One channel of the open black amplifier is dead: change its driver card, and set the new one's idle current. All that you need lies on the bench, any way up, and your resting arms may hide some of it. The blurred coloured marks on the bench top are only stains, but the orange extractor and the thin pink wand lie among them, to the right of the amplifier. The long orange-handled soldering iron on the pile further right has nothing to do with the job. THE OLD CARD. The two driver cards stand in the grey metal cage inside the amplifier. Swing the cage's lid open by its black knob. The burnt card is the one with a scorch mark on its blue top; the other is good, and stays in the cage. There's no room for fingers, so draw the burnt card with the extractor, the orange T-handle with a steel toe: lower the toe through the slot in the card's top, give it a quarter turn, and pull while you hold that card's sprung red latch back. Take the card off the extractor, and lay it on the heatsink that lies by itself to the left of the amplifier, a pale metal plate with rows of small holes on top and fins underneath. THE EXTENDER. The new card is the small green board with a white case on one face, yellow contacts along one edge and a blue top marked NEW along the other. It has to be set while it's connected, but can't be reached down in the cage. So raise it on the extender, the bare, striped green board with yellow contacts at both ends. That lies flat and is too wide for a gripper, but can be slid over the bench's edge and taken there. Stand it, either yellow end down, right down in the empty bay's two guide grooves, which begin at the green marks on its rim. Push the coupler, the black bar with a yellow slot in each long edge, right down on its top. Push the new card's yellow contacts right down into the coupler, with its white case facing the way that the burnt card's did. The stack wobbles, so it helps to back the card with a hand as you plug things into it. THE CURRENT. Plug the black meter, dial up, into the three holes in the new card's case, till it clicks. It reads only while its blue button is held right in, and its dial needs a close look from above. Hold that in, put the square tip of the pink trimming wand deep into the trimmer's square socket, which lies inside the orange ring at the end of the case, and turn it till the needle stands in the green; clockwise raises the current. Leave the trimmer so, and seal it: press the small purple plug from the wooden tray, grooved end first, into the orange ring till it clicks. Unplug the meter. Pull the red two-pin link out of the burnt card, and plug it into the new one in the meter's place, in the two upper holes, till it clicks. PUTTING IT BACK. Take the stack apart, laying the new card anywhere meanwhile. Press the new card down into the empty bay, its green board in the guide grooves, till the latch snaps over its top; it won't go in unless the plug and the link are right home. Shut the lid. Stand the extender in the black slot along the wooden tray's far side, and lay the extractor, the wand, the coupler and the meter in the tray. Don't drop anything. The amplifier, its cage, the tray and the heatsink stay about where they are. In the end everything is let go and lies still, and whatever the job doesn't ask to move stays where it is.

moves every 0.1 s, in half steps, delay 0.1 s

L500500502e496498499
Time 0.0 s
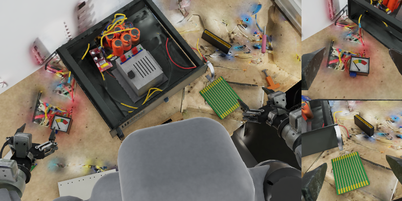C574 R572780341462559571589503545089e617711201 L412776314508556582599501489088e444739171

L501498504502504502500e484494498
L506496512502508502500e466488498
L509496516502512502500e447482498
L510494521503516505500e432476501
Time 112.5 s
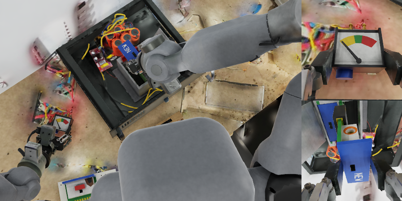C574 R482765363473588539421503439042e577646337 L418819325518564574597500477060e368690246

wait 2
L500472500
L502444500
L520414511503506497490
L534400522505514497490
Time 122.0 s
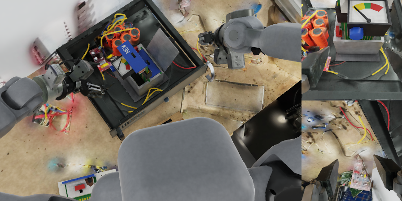C574 R543778389487590542402494481056e618659320 L461774354562564546560500420078e370676259

R545526508496508499500
R545524510498508498500
R554528514498510500500
R570538516498512500500e521526486
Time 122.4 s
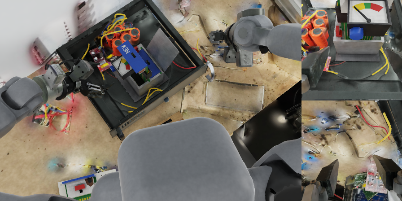C574 R553783392490591541401495487056e621662318 L461774354562564546560500420078e370676259

R547526509498508498500
R544526506497508497500
R555530510496510499500
R571536514498512500500
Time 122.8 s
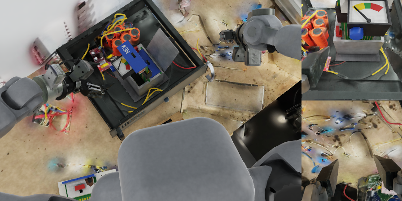C574 R563789395493591541400495493056e624665317 L461774354562564546560500420078e370676259

R548526507498508498500
R544526504498508498500
R556530508498508498500
R572538510497510497500
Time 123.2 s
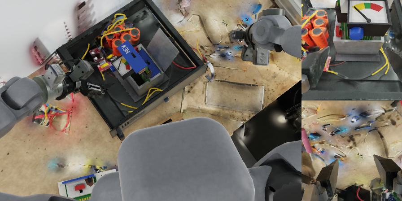C574 R573794397496591541400496499056e625667316 L461774354562564546560500420078e370676259

R546526504497508497500
R546524504498508498500
R556530506498508498500
R568534507498510498500
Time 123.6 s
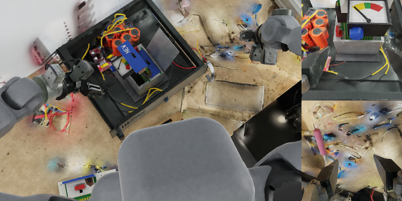C574 R583799399499592540400497504056e626669315 L461774354562564546560500420078e370676259

R549526503498508498500
R538522502498506498500
R534520504498504498500
R534518504498504498500
